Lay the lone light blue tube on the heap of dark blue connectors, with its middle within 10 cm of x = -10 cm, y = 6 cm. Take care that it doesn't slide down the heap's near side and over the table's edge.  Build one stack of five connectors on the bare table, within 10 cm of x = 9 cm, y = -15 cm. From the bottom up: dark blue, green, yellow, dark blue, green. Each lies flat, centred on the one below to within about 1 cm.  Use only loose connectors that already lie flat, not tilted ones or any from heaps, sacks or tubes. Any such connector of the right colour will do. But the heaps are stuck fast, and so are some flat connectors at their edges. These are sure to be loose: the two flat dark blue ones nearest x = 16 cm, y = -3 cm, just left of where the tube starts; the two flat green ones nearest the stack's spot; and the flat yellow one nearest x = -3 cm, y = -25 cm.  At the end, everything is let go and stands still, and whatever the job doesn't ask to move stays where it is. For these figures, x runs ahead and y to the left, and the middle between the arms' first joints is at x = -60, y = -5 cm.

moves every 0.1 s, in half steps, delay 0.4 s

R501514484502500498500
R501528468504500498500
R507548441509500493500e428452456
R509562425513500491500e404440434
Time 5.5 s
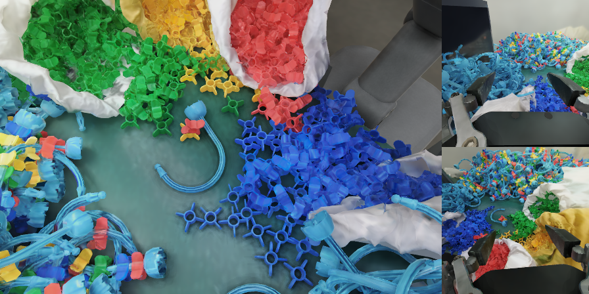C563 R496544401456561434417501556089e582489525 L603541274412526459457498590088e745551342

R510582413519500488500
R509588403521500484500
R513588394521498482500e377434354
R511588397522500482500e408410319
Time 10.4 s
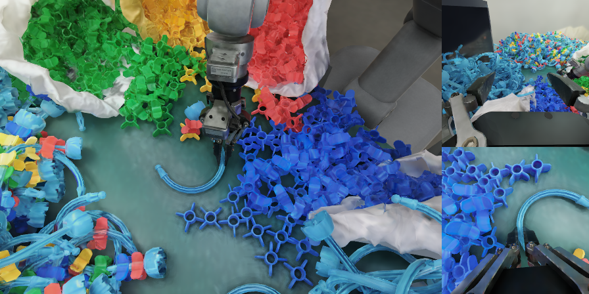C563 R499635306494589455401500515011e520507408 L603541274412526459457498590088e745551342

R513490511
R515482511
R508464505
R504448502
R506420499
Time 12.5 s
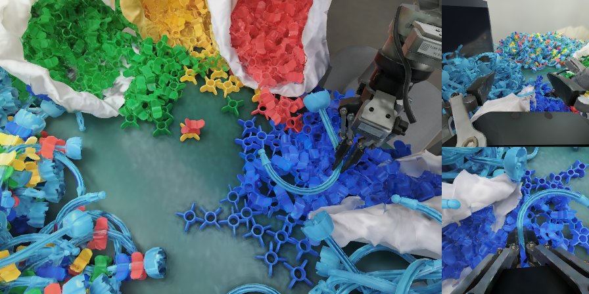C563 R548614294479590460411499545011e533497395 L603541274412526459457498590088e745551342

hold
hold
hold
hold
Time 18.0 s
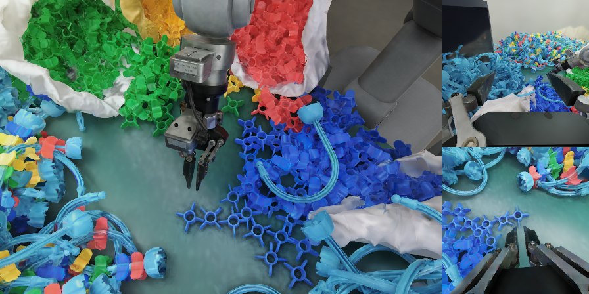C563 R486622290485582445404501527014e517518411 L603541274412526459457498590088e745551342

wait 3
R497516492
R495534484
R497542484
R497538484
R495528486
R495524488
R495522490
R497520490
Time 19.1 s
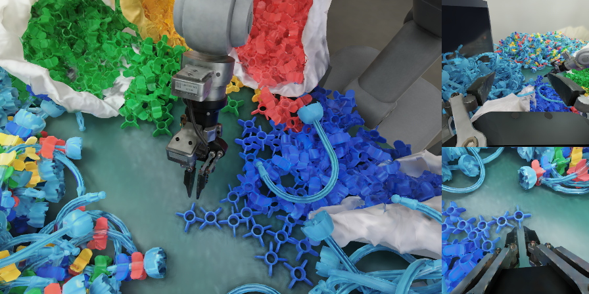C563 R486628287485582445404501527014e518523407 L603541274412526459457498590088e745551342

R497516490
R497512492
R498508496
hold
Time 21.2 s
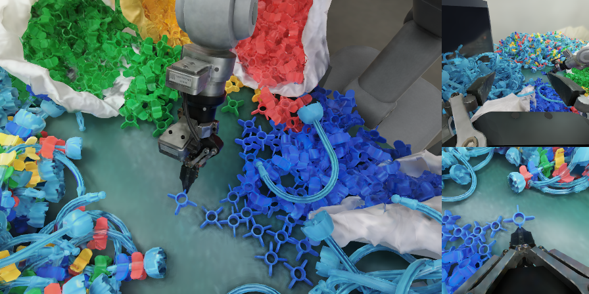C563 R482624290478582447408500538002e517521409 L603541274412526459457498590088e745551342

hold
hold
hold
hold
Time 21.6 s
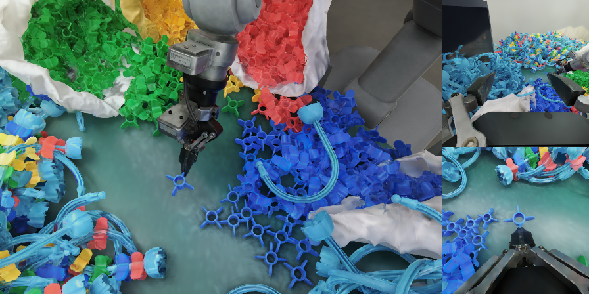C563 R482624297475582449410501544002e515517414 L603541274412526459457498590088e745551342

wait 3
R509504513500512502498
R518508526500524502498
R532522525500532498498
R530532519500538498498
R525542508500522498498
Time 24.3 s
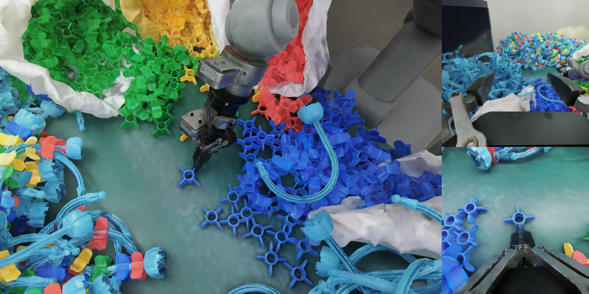C563 R485635303462582457426500567003e516523412 L603541274412526459457498590088e745551342

R500432522
R478426548507502491493
R464432573517502482493
R441436586519504482495
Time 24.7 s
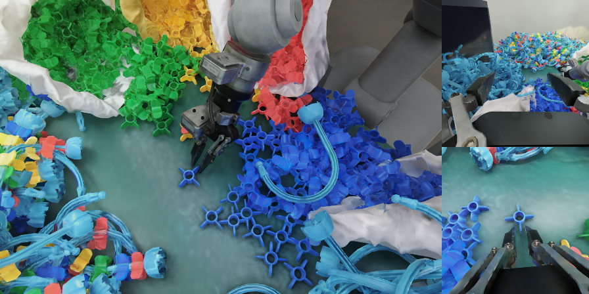C563 R486632304462583458425500566020e515521414 L603541274412526459457498590088e745551342

R438444588521504482500
R443482581517502484500e504462518
R448510569513502489500e506474503
R461526558513502493500
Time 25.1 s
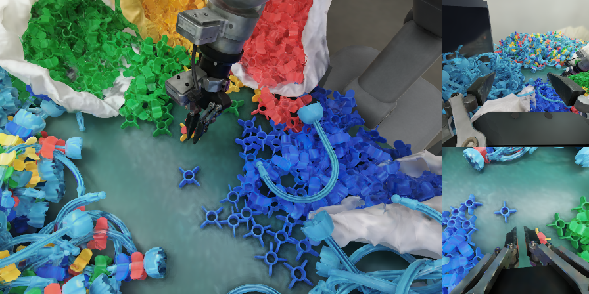C563 R484622314469588465425500566015e513513422 L603541274412526459457498590088e745551342

R473522535508504495500
R487514515
R495506508
hold
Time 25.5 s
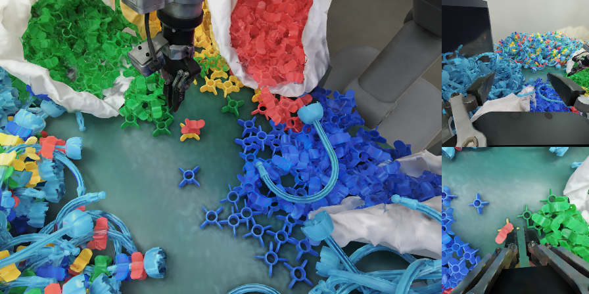C563 R474619332481596478425500566014e514506427 L603541274412526459457498590088e745551342

hold
hold
R494516499
R490534497500498500500
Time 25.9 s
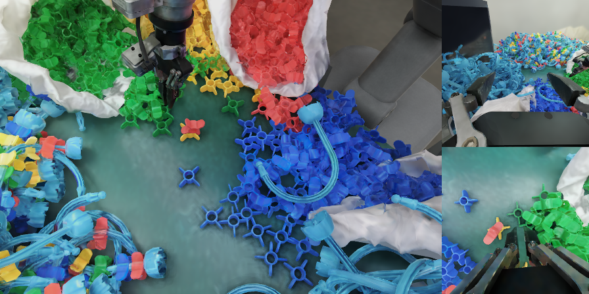C563 R472621335482596480426500567014e514506426 L603541274412526459457498590088e745551342

R490550497
R492556497e507516465
R494548497e509508463
R492540501
R492526501
R496520500
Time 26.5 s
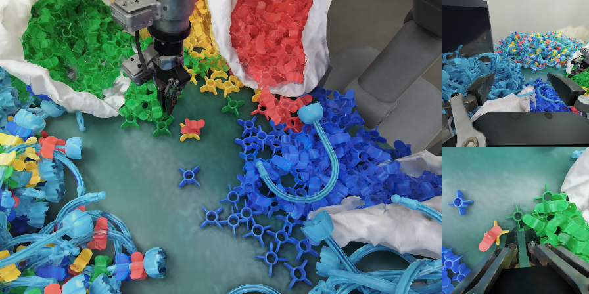C563 R470628333482596479426501567014e514509423 L603541274412526459457498590088e745551342

R498510500
R500506500e503496492
Re503494494
hold
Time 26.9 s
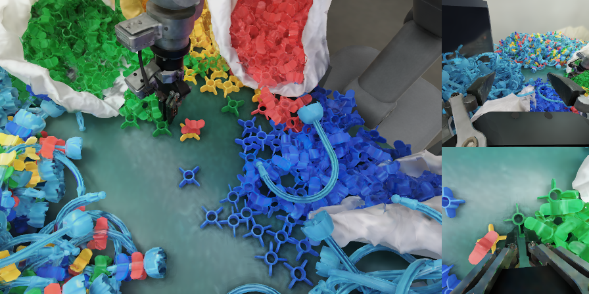C563 R469634333482596480426500567014e515511418 L603541274412526459457498590088e745551342

hold
hold
hold
R500498498498500500486
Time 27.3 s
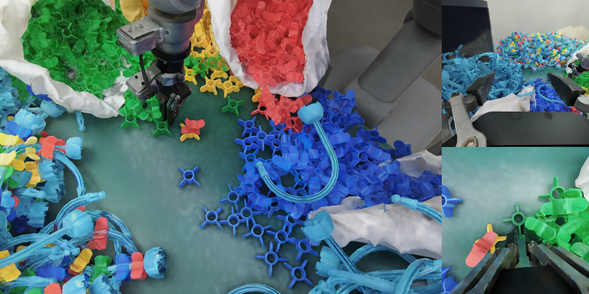C563 R469635333482596480426500567014e515511417 L603541274412526459457498590088e745551342

R500498498500500500486
R502500500500500500493
hold
R501498486
R495494470
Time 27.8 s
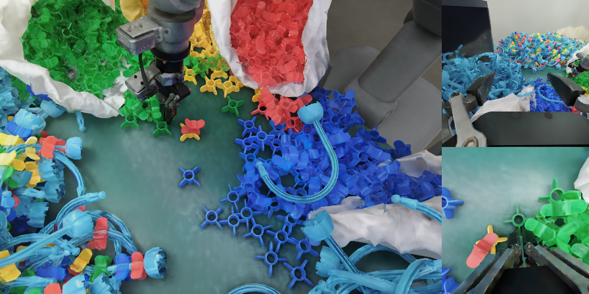C563 R469635332482596480426500567007e515511417 L603541274412526459457498590088e745551342

R498478472e512492475
R500462482e511476487
R506444475500502502499
R520436458500506502499
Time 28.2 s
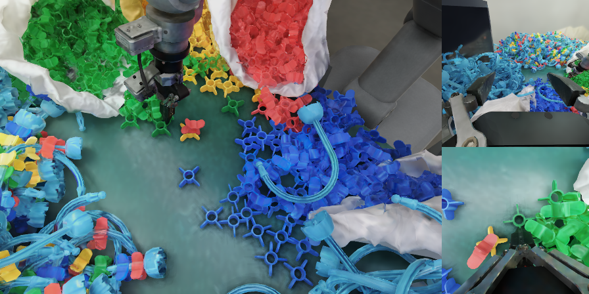C563 R468635331482596480426500567002e516511416 L603541274412526459457498590088e745551342

R545460438500506500499
R556484429498506500499
R547500444
R537504461500502500499e499532486
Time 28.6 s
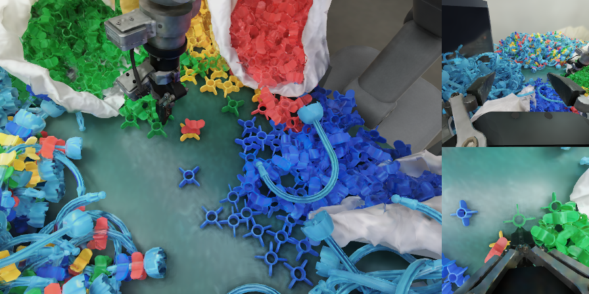C563 R469627326481596480427500569002e518508412 L603541274412526459457498590088e745551342

R516504480e492530501
R515504489
hold
hold
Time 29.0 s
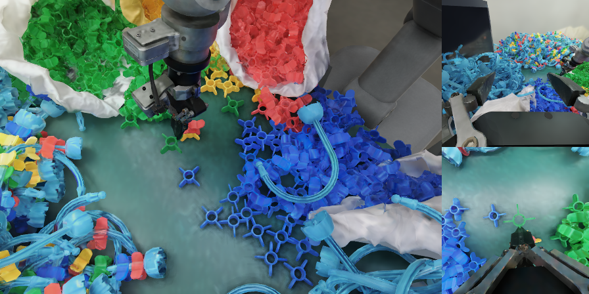C563 R478623315480596481430499571002e522507406 L603541274412526459457498590088e745551342

hold
hold
R509502485
R515504471
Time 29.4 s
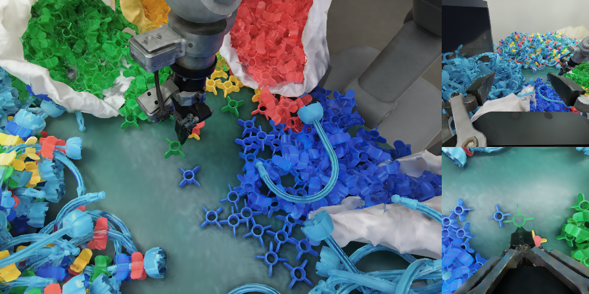C563 R480623313480596481430500572002e521510405 L603541274412526459457498590088e745551342

R528508451
R533510445e513544465
R525520460e504550480
R520532476
R507532493
R504524496
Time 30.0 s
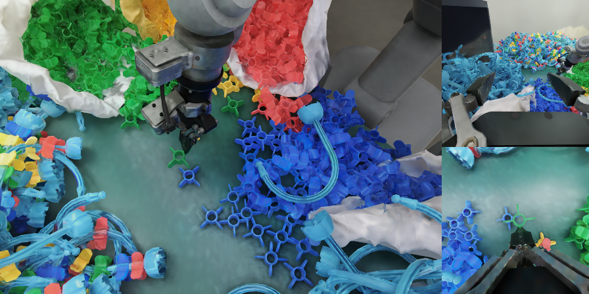C563 R482624307479596481431499572002e523513401 L603541274412526459457498590088e745551342

R502512498e494524505
R500508500e495522507
R506506497
R504504498
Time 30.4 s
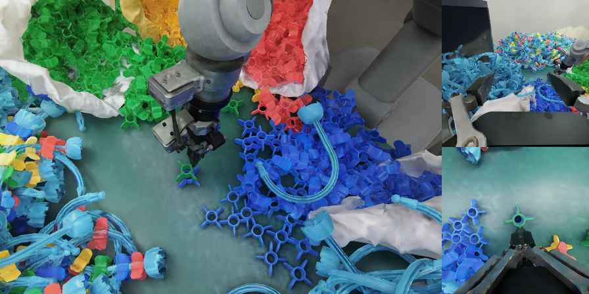C563 R485629303480596481430500572002e523520399 L603541274412526459457498590088e745551342

R500500500
hold
hold
R502500500500500500519
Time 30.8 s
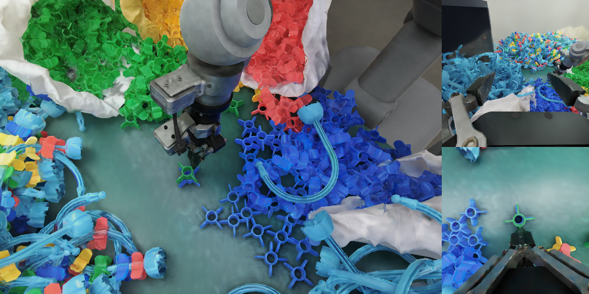C563 R485630303480596481431500572002e523522399 L603541274412526459457498590088e745551342

R502500500500500500519
R502484500500500500515
R502468502500500500505
R506450520
R508446539
R513458579498508502500
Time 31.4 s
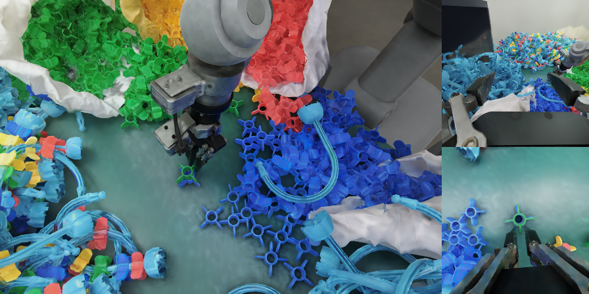C563 R485630303480596481430500572017e522521400 L603541274412526459457498590088e745551342

R522470609498514502500e452468617
R530480630500514502500e453480631
R537480625496516500500
R537486623496516502500
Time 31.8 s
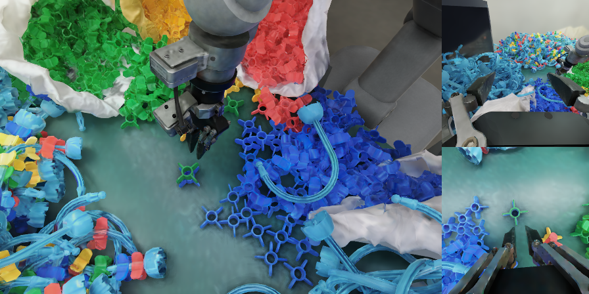C563 R487621309480596481432500573020e519515407 L603541274412526459457498590088e745551342

R535496627496516502500
R531516618498514502500e488516610
R525526604500512502500e492530595
R527526574498508498500
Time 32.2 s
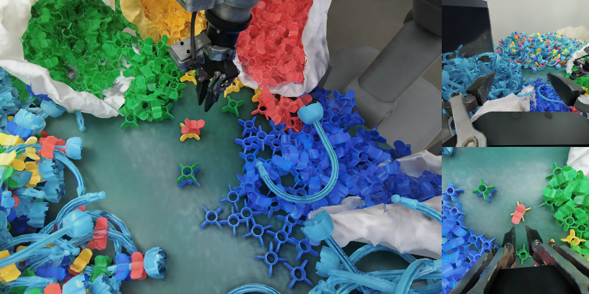C563 R491617334475595482441500581020e512510431 L603541274412526459457498590088e745551342

R521520552
R508512527
R503508512
R502504502
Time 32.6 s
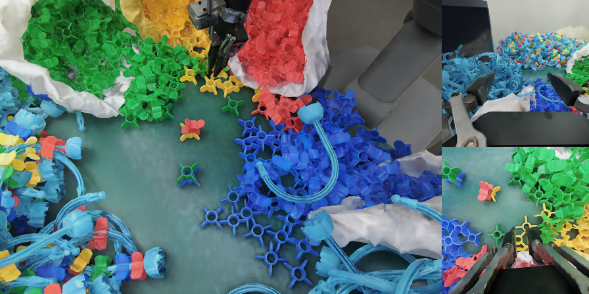C563 R495619355470594483450500586020e510511450 L603541274412526459457498590088e745551342

R502504502
R502504504
R500502502
hold
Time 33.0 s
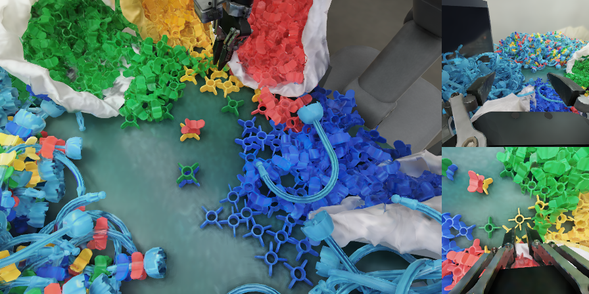C563 R497621360471594483450501587020e510513456 L603541274412526459457498590088e745551342

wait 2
R488508495500502500500
R475516488500504500500
R467522485
R464524481502504502500
R471532487e494536480
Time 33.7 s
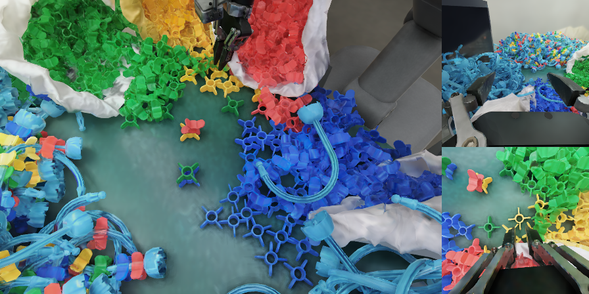C563 R497621360471594483450501587020e510513455 L603541274412526459457498590088e745551342

R481542488e495542486
R489544493
R491538493
R493524495
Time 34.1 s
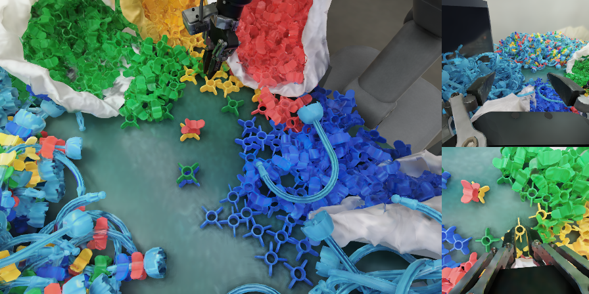C563 R490626357470594484453500588020e509515451 L603541274412526459457498590088e745551342

R496518496
R498508498e498516504
Re499514506
hold
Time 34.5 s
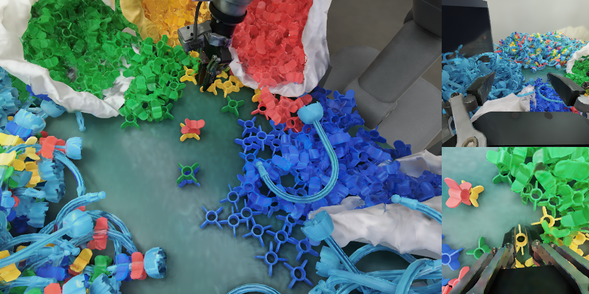C563 R488633356470594484453500588020e508521449 L603541274412526459457498590088e745551342

hold
hold
hold
hold
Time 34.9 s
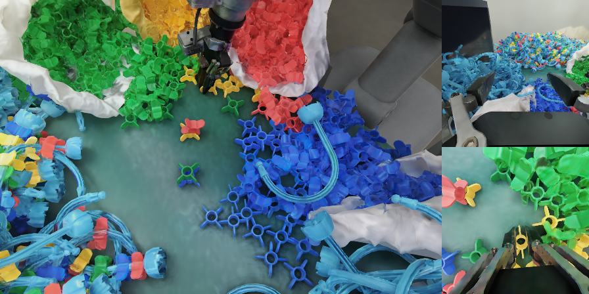C563 R487635355470594485453499588020e508523449 L603541274412526459457498590088e745551342

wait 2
R500500500500500500480
R500500500500500500480
R500500500500500500488
hold
R500476500e499504514
R500452500e500496520
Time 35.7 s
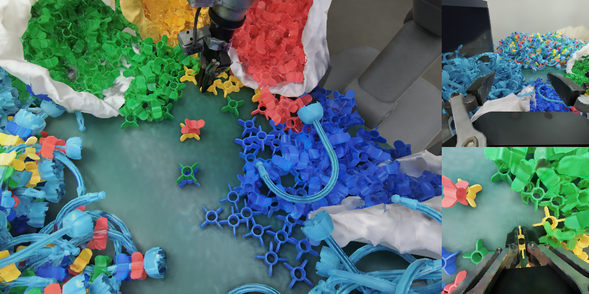C563 R487635355470594484453500588012e508524449 L603541274412526459457498590088e745551342

R496424472498498498498
R494408452
R482420405496490502498
R477446374496484502498
